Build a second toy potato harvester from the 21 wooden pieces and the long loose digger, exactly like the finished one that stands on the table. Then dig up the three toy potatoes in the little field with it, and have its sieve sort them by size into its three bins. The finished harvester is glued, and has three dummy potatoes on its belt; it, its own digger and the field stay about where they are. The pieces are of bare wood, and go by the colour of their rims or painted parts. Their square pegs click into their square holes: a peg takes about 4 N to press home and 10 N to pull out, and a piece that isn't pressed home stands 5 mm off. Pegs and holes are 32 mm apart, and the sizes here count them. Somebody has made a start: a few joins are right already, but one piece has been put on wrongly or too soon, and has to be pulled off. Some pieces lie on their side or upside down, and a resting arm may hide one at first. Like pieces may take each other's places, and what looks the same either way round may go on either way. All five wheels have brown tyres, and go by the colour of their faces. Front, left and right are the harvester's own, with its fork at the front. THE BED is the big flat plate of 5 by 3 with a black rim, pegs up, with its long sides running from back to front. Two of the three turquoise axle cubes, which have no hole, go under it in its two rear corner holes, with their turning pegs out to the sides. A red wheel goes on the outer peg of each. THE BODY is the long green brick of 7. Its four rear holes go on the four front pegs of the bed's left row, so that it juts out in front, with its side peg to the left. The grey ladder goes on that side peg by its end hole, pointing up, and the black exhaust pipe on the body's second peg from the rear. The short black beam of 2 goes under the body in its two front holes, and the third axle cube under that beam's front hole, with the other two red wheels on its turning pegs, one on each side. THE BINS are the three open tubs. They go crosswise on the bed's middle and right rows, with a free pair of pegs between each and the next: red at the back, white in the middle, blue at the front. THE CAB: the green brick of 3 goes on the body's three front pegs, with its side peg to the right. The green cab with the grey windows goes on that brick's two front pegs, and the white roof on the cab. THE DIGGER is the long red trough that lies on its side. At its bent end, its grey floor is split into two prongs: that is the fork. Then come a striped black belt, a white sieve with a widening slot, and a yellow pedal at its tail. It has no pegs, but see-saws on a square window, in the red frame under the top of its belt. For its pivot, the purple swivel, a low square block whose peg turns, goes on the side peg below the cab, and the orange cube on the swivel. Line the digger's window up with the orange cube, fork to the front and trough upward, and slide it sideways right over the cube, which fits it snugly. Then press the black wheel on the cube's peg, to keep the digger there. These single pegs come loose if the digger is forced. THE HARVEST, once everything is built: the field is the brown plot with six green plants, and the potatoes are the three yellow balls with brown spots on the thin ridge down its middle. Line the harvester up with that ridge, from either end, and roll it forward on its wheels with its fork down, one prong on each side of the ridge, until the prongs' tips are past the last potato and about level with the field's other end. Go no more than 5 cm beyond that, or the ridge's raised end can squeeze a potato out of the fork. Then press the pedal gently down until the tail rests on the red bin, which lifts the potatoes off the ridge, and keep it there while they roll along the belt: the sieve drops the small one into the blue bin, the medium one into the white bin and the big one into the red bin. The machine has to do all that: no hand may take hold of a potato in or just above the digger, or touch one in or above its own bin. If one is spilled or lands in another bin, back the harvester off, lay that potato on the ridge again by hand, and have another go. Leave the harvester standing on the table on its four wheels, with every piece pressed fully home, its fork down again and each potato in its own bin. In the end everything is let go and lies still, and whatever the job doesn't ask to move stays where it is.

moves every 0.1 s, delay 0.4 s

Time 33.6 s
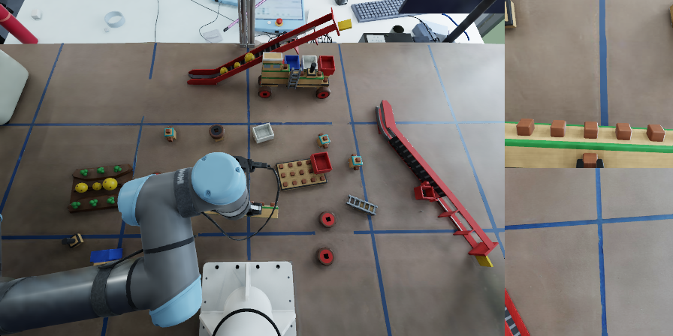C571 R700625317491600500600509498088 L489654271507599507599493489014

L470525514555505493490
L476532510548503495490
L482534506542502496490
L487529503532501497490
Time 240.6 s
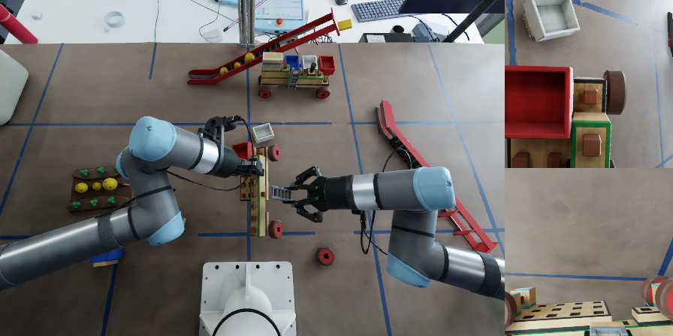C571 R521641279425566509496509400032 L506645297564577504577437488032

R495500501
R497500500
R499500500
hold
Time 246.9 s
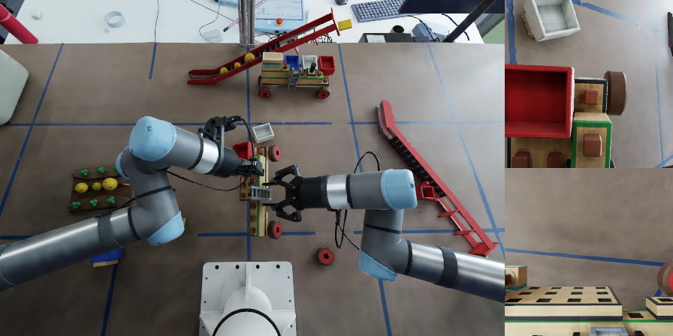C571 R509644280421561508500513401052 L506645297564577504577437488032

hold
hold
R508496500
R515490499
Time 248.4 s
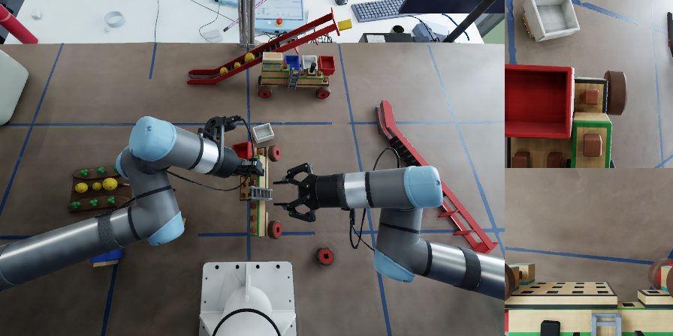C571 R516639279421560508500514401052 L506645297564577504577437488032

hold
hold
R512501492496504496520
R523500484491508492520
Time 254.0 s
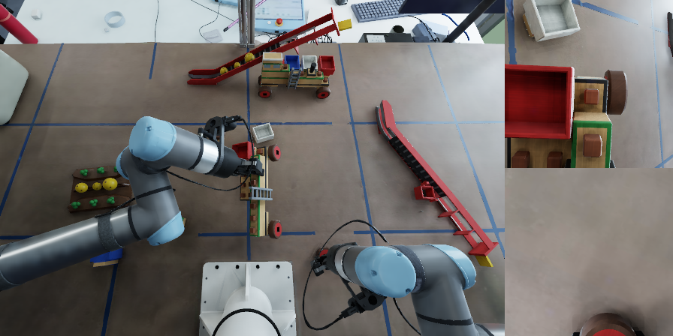C571 R557675238500600500409500458052 L506645297564577504577437489032

L494488510467457494490
L493490511465455493490
L493491511464455493490
L493493511463455493490
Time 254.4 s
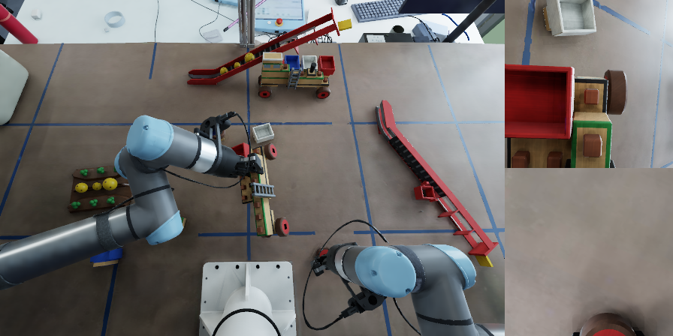C571 R557675238500600500409500458052 L505644297565576504575435515032

L493494511463455492490
R497487504500501502490 L493495511462455492490
R494474508501501503490 L492496511462455492490
R482459524504503510490 L492498512461456491490
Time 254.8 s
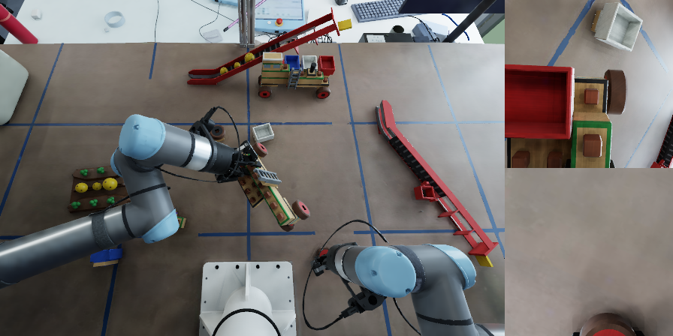C571 R557675238500600500409500458052 L503642300567574507558443558032

R472448540508504516490 L492499512461456491490
R461443556512506524490 L492500512461456491490
R452440567515508530490 L492501512461456491490
R446441574516509535490 L492502511461457490490
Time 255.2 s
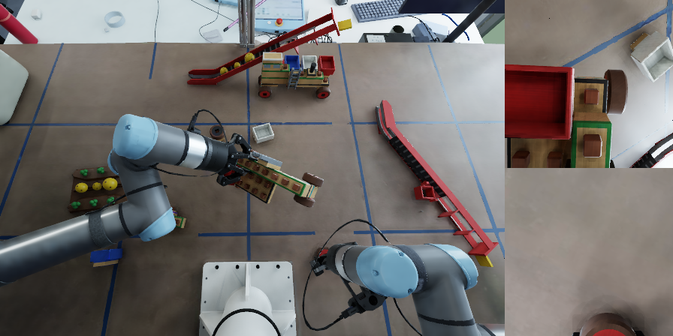C571 R555671239498600500409499458052 L502641302569572509526464589032

R443442578517510539490 L492503511460457490490
R443446578516509538490 L492503511460458489490
R445450577515508537490 L492504512460458489490
R449458570513507532490 L492505512460459489490
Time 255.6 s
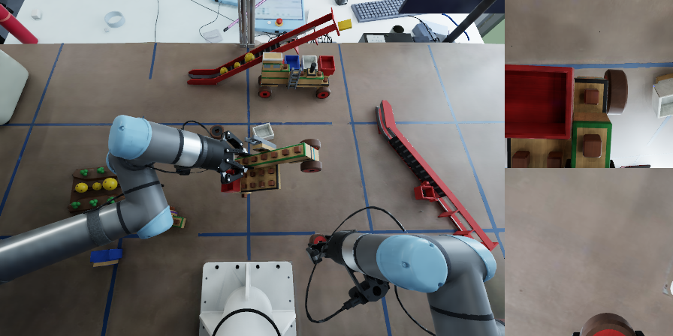C571 R545659252478597510409484462052 L500641304571570511489495599032

R454464562511505527490 L492506512460459489490
R462474550508504520490 L493508511463462490490
R470482540506503514490 L493509510465465490490
R477489529504502510490 L494509508471471491490
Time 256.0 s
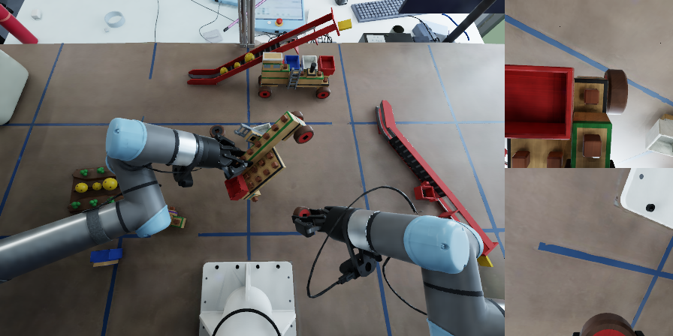C571 R531646270451583525415460465052 L498642306572568513457529586032

R481494522502501507490 L495509507475476492490
R487497514501501504490 L496507506481482494490
R492498509 L497506504486486496490
R496499506 L498504503491491498490
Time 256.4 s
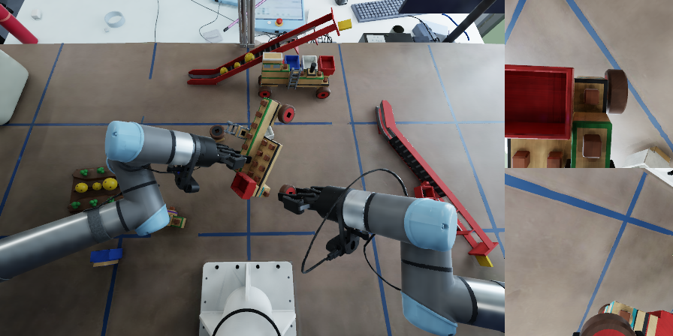C571 R522640282439573532421449465052 L497643308574566516439556556032

R498499503 L499502503495495499490
R500499502 L499501502498497499490
hold
hold
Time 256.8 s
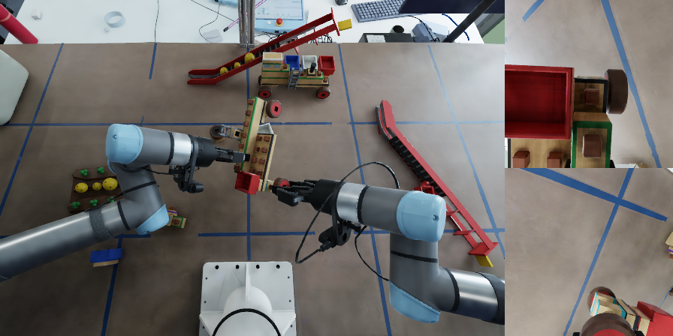C571 R519640285437570533423447465052 L496645309574565516435565539032

hold
hold
hold
hold
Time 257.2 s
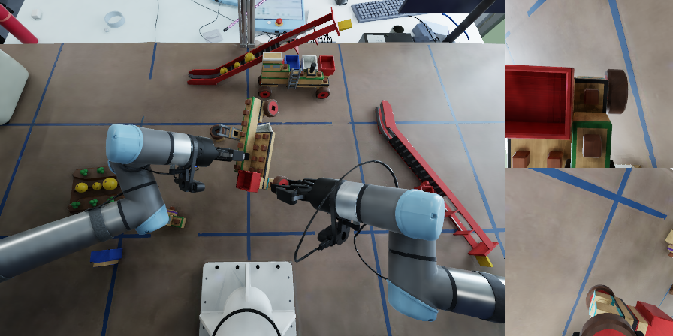C571 R519640285437570533423447465052 L496645310574565517434567534032

hold
R496504501500501501490
R493507502499502502490
R493507502
R493506501
R495504500
R497503500
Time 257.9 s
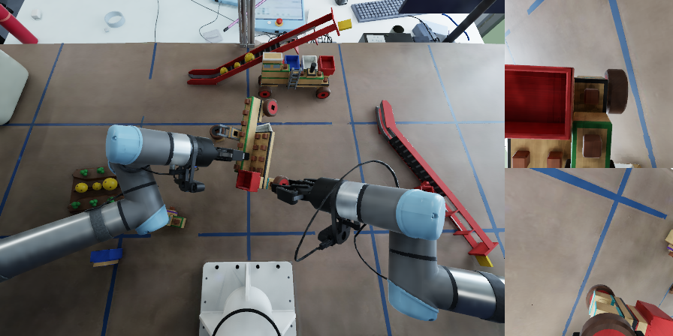C571 R519640286437570533423447465052 L496645310575564517434567534032

R498502499
R498501499
hold
hold
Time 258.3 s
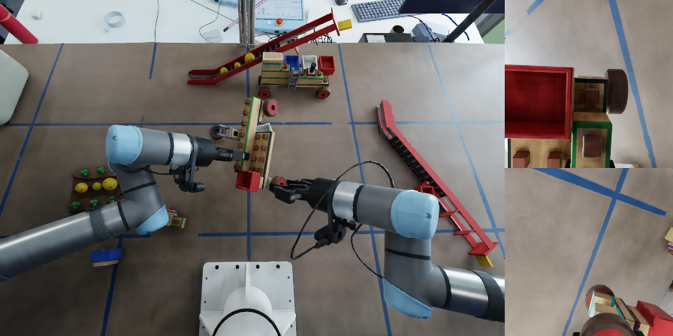C571 R518641286436569533423445467052 L496645310575564517434567534032

hold
hold
hold
hold
R501501501
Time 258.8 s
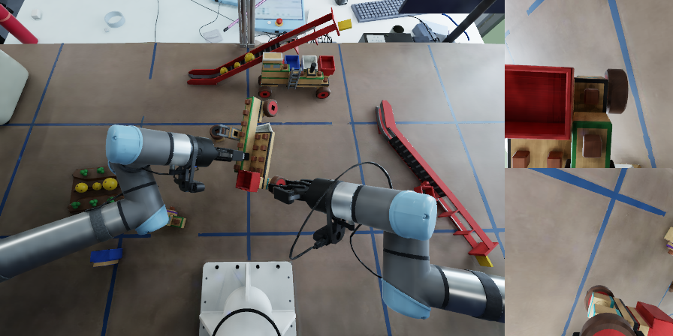C571 R517641286436569533423445467052 L496645310574564517434567534032

hold
R501501502
R500501502
R499501502
R499501502
R498501502
R498502502
R498502502
R498502502
R498501502
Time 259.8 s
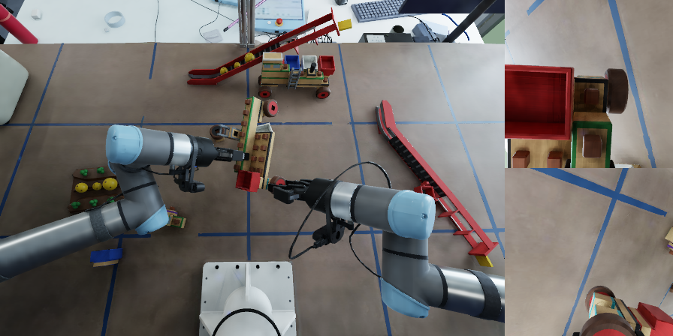C571 R517642286436570533423445467052 L496645310574564517434567534032

R499501502
R499500501
hold
hold
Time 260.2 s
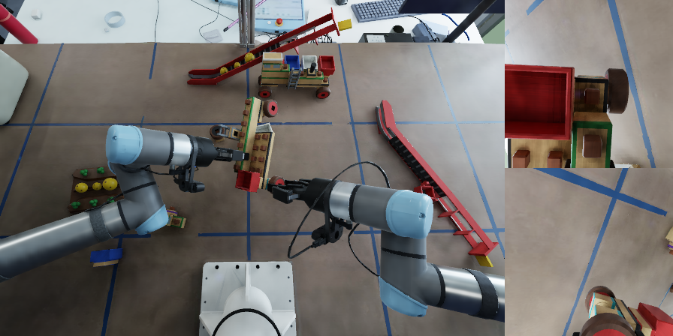C571 R516642286436569533423445467052 L496646310574565517434567534033

R499500502
R499501502
R499501502
R499501502
R498502502
R498502501
R498502501
R498502501
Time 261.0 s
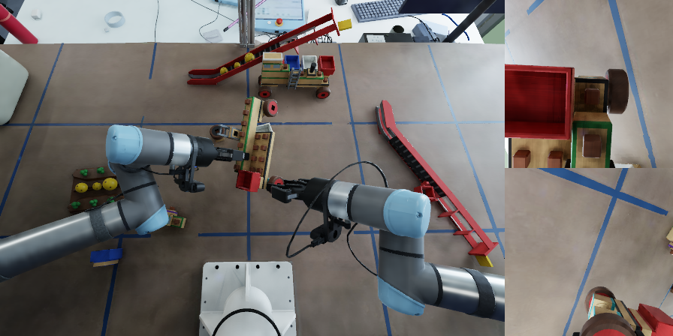C571 R516643287436569533423445467052 L496645310575564517434567534033

R498502501
R498502501
R497502501
R498501501
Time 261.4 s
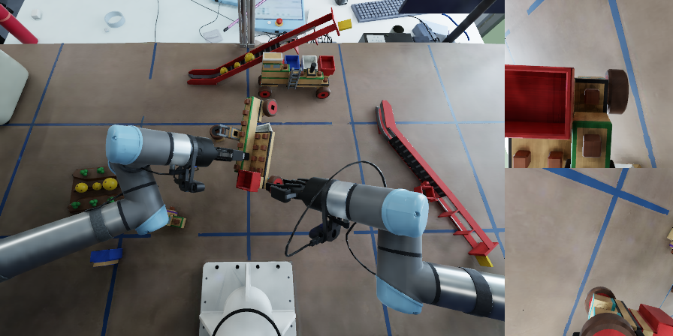C571 R515643287436569533423445467052 L496645310575564517434567534032

hold
hold
hold
hold
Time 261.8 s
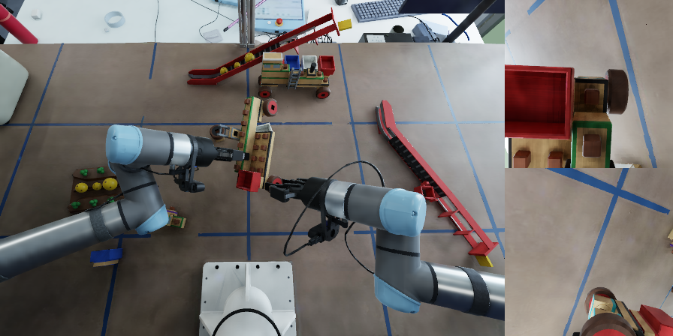C571 R515644287436569533423445467052 L496645310575564517434567534032

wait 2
R499500500500500500520
R499500500500500500520
R499500500500500500520
R499500500500500500520
R500500500500500500520
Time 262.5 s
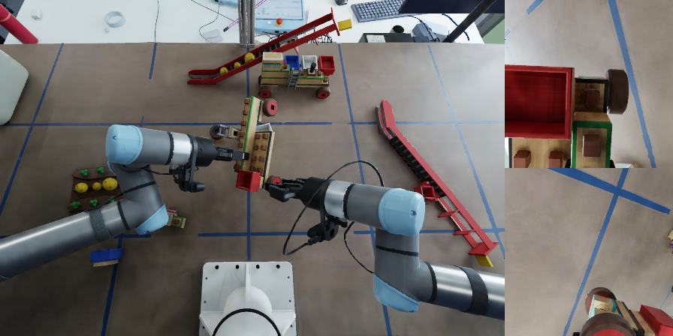C571 R515644287436569533423445467052 L496645310574564517434567534032

R500500499500500500507
hold
hold
hold
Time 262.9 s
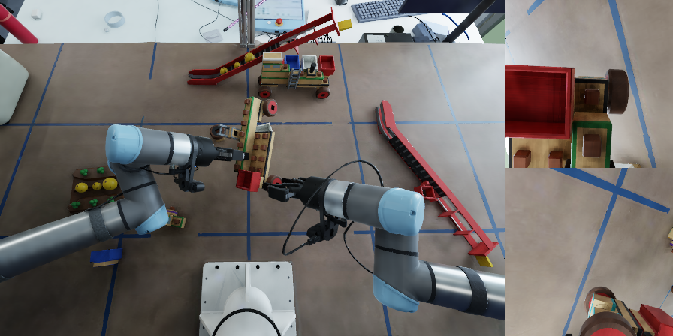C571 R515644288436569534423445467072 L496645310575564517434567534032

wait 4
R506494497
R512488494
R517482491
R521478489
R517482491
R512487494
R507492497
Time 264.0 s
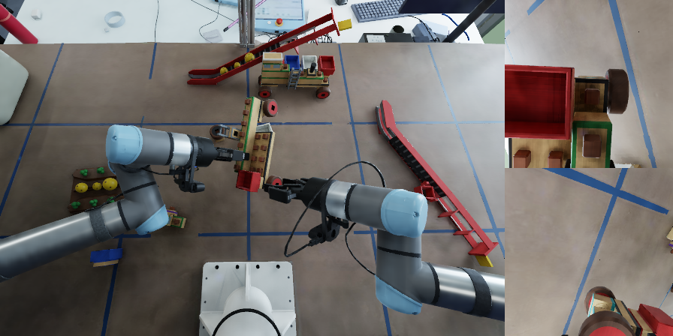C571 R516642286436569534423445467072 L496645310575564517434567534032

R503496499
hold
hold
hold
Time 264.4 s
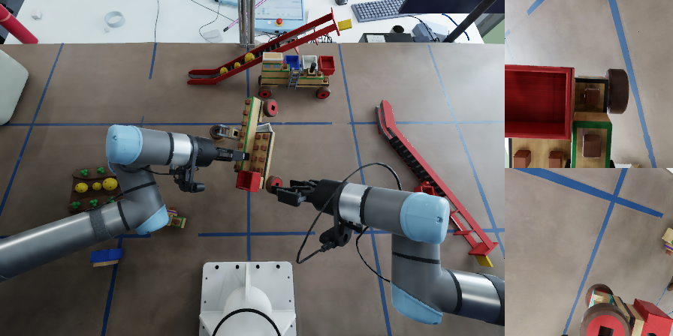C571 R520638284436569534423445467072 L496645310575564517434567534032

R499502501
R499502501
R499502501
hold
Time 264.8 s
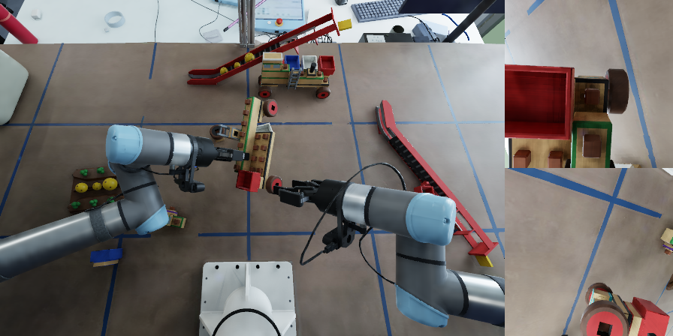C571 R521637284436569534423445467072 L496645310575564517434567534032

hold
hold
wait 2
R512491498 L503490499493495503490
R524483495 L506480497487490505490
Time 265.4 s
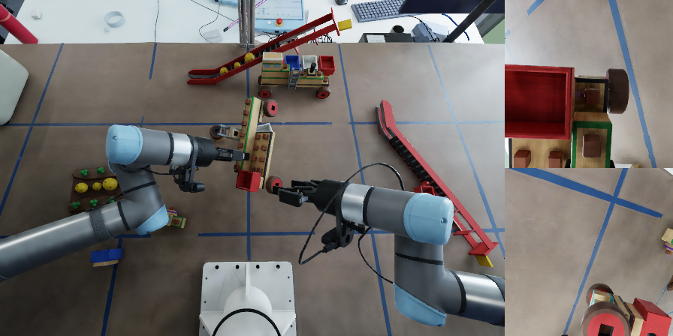C571 R520638284436569534423445467072 L496645310575564517434567534032

R545471495 L512470495477481509490
R563463495 L517463494470473512490
R578457496 L522464492466467514490
R588454498 L526467490464462516490
R590455499 L529474488465458517490
R589457501 L531481487466456518490
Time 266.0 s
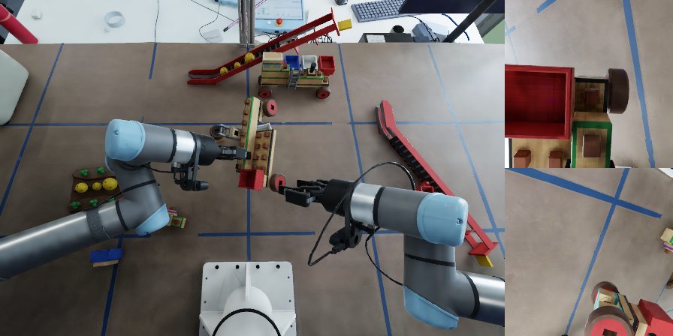C571 R527634284436569534423445467072 L498641309569570516428567519032

R580462501 L532490486468454519490
R571466501 L532496485470453520490
R556473501 L532503485472452520490
R544479500 L531509485475451521490
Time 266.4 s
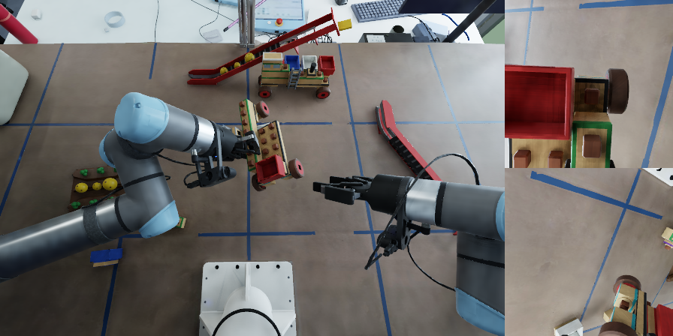C571 R548623284436569534423445467072 L504634307555583513421556476032

R533484500 L528518486478449522490
R525488500 L527523487480448523490
R517492500 L523528489483448523490
R511495500 L520533490486448523490
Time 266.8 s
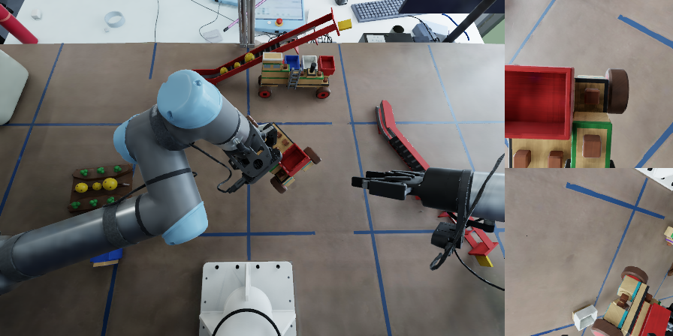C571 R564616284436569534423445467072 L512633304536593508431532435032

R506497500 L515535492489452522490
R503498500 L512537493492455521490
L507535495495462518490
L505533496497468516490
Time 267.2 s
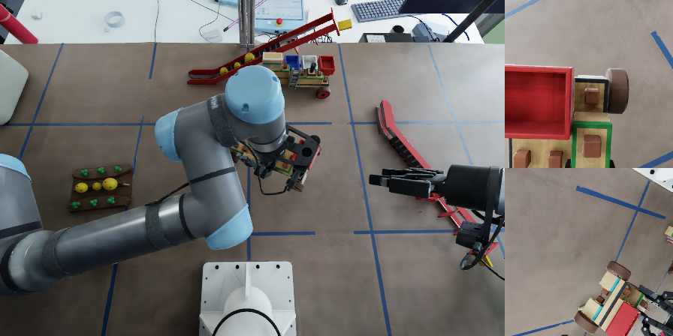C571 R570613284436569534423445467072 L519639301516599503462509408032

L502528497498476512490
L501523498499483509490
L500516498499489506490
L500510499499494504490
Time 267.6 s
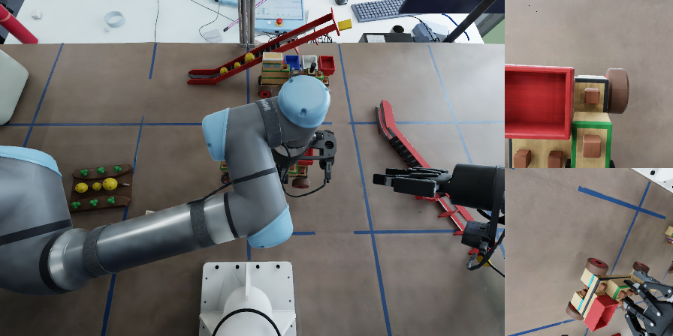C571 R571613284436569534423445467072 L521646300500600499493499400032

L500506499500496502490
L500503499
L500502499
hold
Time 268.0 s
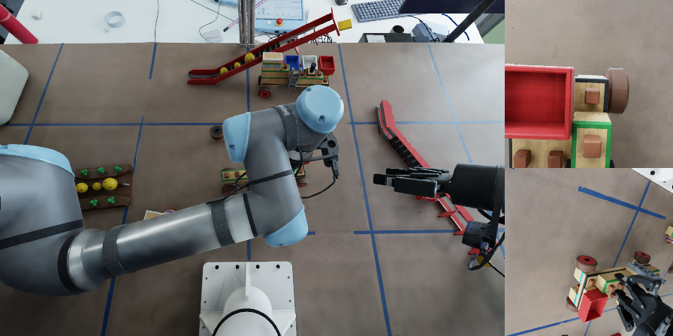C571 R571613284436569534423445467072 L522652299492600497510498401032

hold
hold
hold
hold
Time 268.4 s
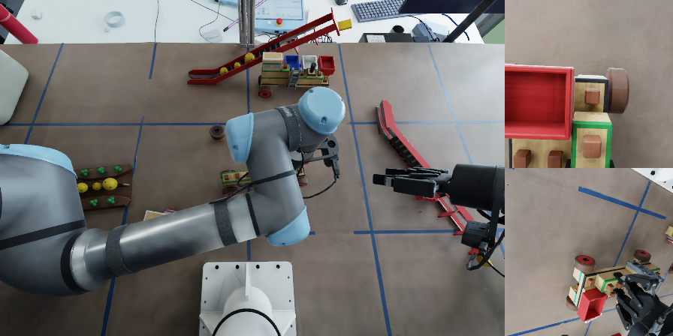C571 R570613284436569534423445467072 L522653299491600497512498401032

hold
L499501500
L499502500
L499503500
L499504500
L499505500
L499505500
L498506500
L498506500
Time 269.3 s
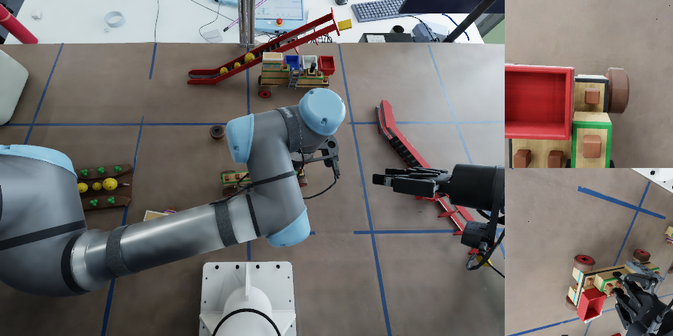C571 R570613284436569534423445467072 L522653299491600497512498401032

L498506500
L498506500
L498506500
L498506501
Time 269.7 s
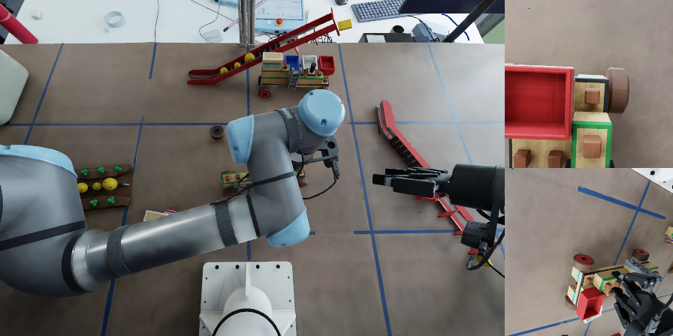C571 R570613284436569534423445467072 L522654299491600497512498401032

L498506501
L499505501
L499505500
L499505500
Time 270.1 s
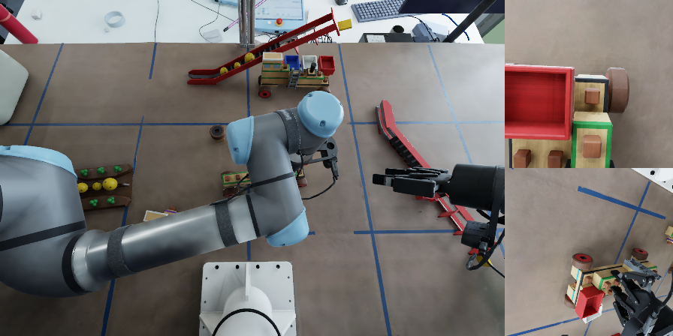C571 R570613284436569534423445467072 L522655299491600497512498401032

L499504500
L499503500
L499502500
L499502500
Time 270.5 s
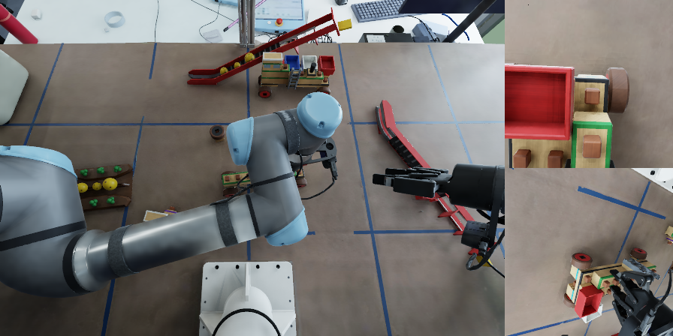C571 R570613284436569534423445467072 L522656299491600497512498401032

hold
hold
hold
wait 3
L499500500500501500520
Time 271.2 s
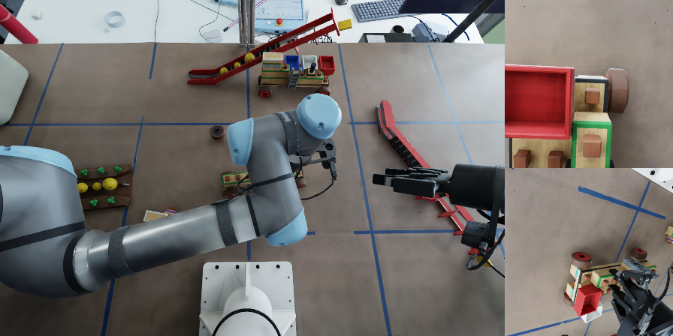C571 R570613284436569534423445467072 L522657299491600497512498401032

L499500500500501500520
L499500500500501500520
L499500500500501500520
L499500500500500500517
hold
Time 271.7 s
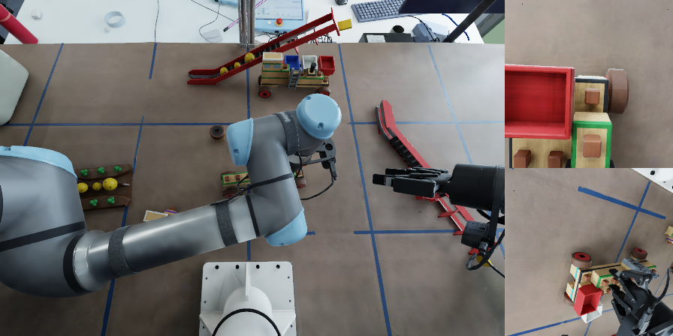C571 R570613284436569534423445467072 L522657299491600497512498401032

L501498500
L501498500
L501498500
hold
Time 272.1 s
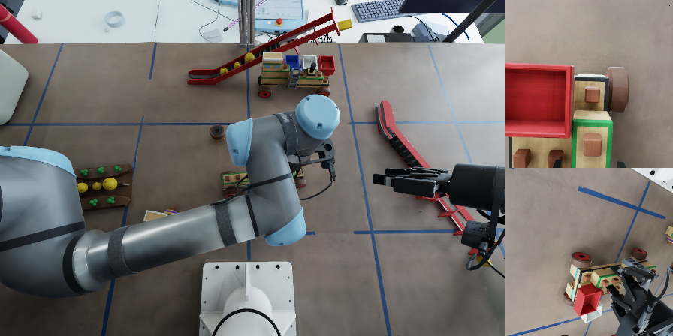C571 R570613284436569534423445467072 L521657299491600497511498401052

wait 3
L501489500
L502478500
L502464501500501500500
L501453501
L489438498500504500500
L477427495499506500500
L459421490499509499500
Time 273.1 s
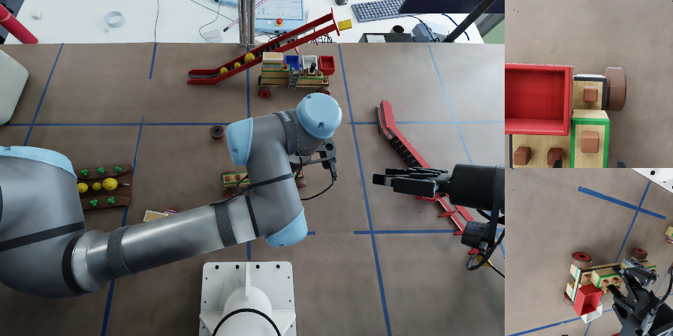C571 R570613284436569534423445467072 L522654299491600497512498401052

L444419486499511499500
L429424481499512499500
L419430478499514499500
L409439476499515499500
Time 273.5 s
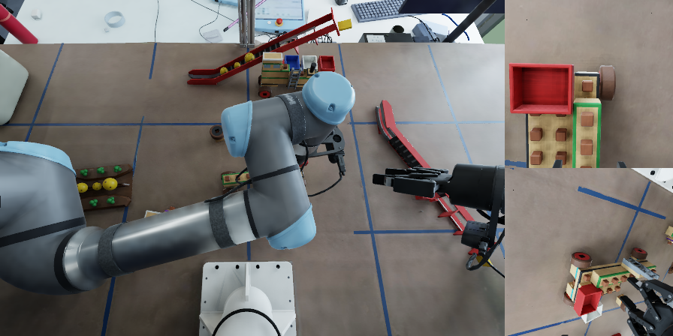C571 R570613284436569534423445467072 L519639298491600497508498400052

L403447474499516499500
L398457473500517498500
L395464471500518498500
L393472470500519498500
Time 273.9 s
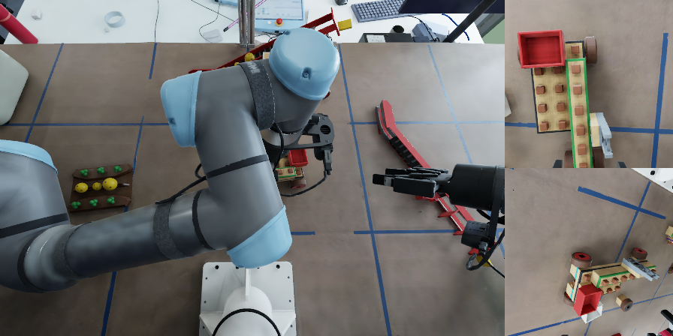C571 R570613284436569534423445467072 L503621294492600497497497400052

L392477470499519498500
L391484470499520498500
L390488470499520498500
L390494469500520498500
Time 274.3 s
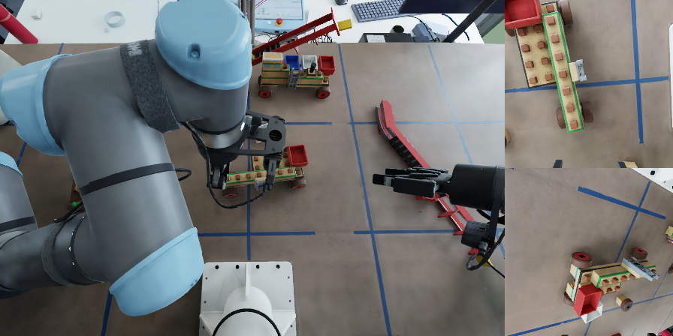C571 R570613284436569534423445467072 L479610287494600498483497401052

L390498469500521498500
L391503469500521498500
L391507469500521498500
L393513469500521498500
